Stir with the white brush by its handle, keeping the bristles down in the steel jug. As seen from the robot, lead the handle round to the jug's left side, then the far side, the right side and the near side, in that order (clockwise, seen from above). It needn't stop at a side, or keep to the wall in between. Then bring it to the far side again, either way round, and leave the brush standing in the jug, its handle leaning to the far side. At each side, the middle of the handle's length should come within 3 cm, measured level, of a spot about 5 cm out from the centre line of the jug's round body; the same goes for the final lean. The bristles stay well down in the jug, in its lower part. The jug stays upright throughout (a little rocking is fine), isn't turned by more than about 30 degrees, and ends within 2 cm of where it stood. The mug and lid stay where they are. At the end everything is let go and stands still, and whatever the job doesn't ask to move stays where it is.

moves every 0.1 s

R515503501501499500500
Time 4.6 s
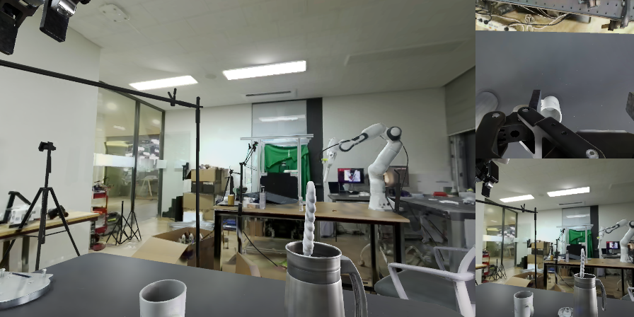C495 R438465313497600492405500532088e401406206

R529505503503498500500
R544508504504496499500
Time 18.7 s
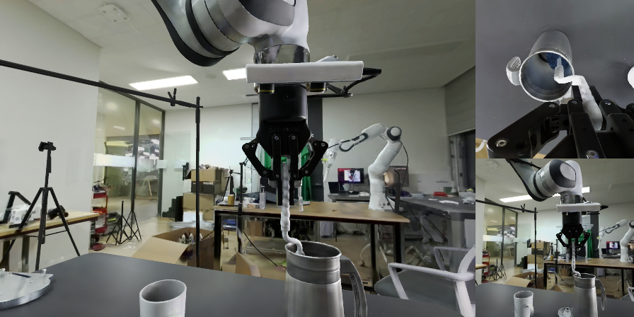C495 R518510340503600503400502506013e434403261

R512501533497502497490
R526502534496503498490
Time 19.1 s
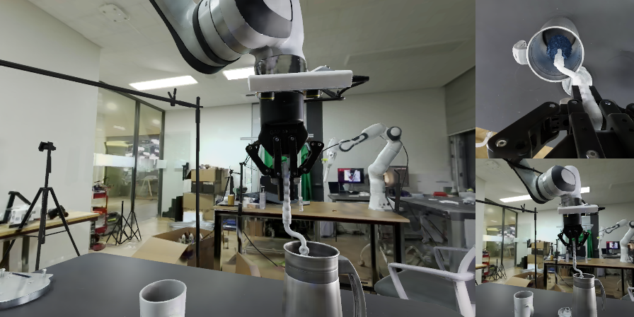C495 R522509347505600503400504506013e436405267

R534505514495502504490
R530505507495501508490
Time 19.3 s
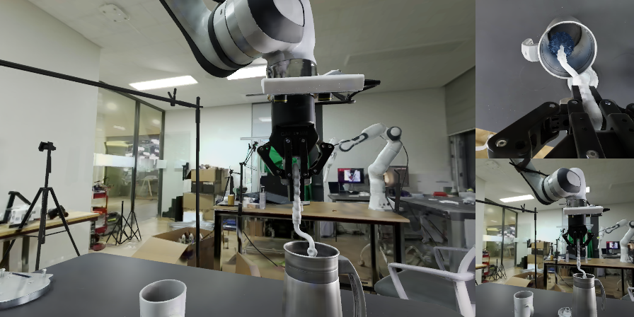C495 R527510349503600502400503507013e439408271

R525504502495501512490
R519503502495500511490
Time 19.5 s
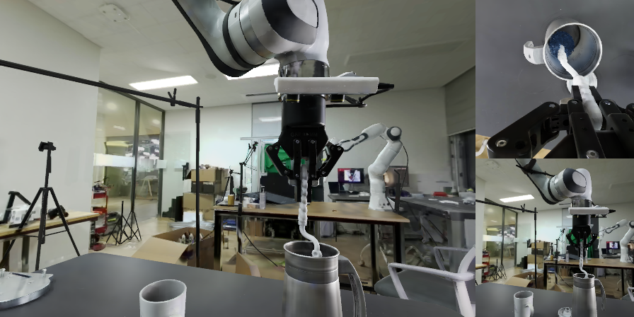C495 R529510348497600501400497508013e442410273

R517504501495500509490
R514507501495500508490
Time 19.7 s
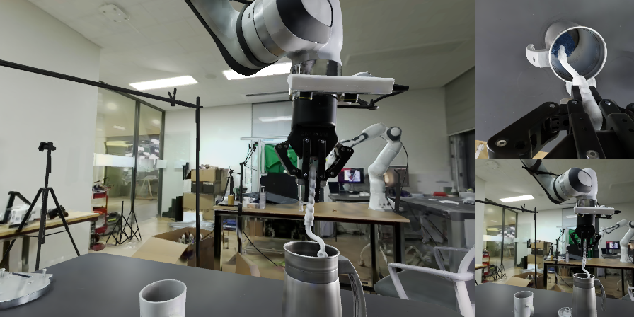C495 R532510347493600500401493508013e445412275

R510508501494500507490
R508507502495500505490
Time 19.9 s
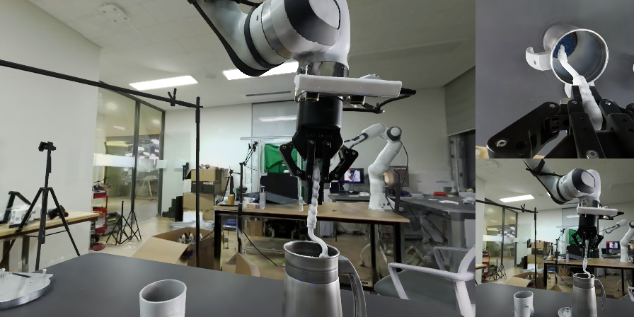C495 R533511346490600498401491508013e447413276

R507508503496499504490
R505509504496499504490
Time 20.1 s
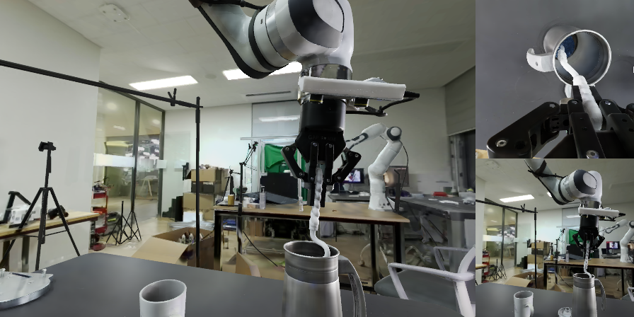C495 R533512346489599497401490508013e448415278

R505510503496500504490
R505509503496500503490
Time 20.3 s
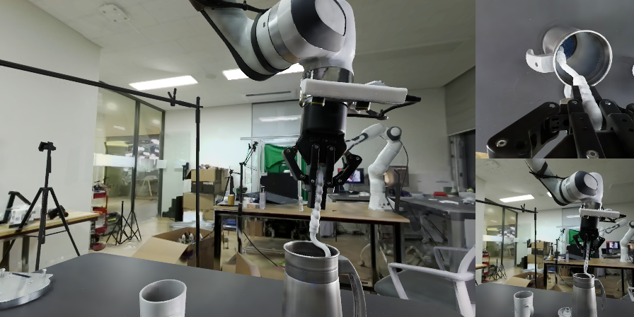C495 R534513346488599496401489508013e449416278

R504507503497500503490
R503505503497500502490
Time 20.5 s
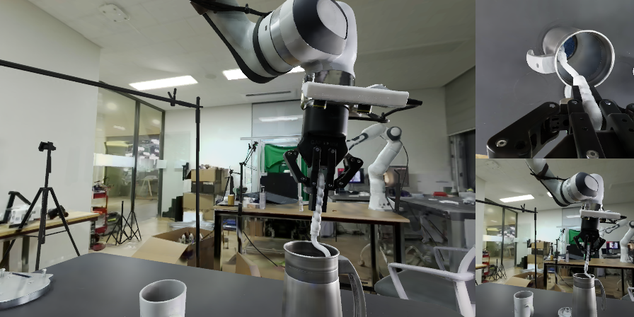C495 R534514347488599496401488508013e449416279

R502503502498500502490
R502502502
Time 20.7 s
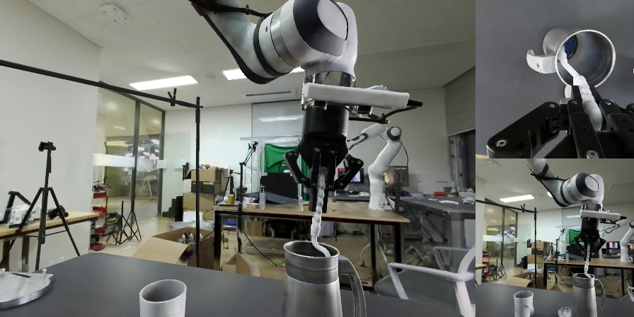C495 R534514347488599496401488508013e449416279

R502502502
R502502502
R501502502498500502490
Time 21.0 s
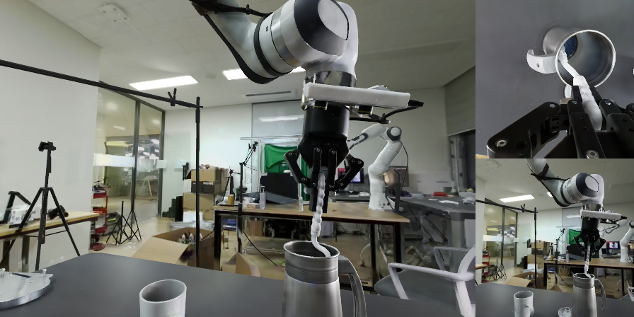C495 R534514347487599496401488508013e449417279

R501502502497500502490
R502502502
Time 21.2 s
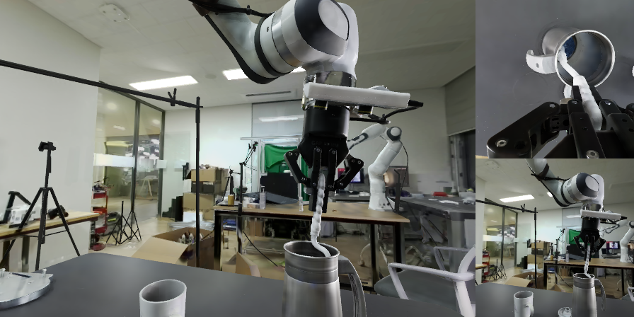C495 R534514347487599495401487508013e450417279

R502502502
R502502501
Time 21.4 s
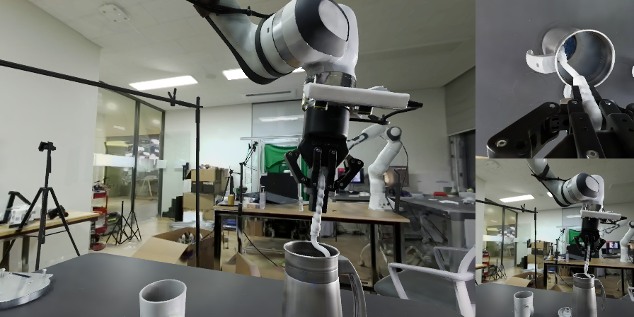C495 R534514347487599495401487508013e450417280

R501501501
hold
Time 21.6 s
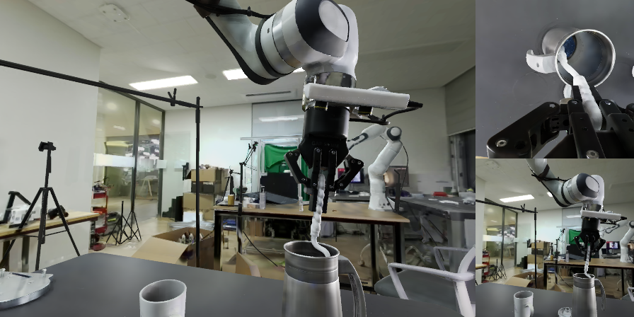C495 R534514347487599495401487508013e450417280

hold
hold
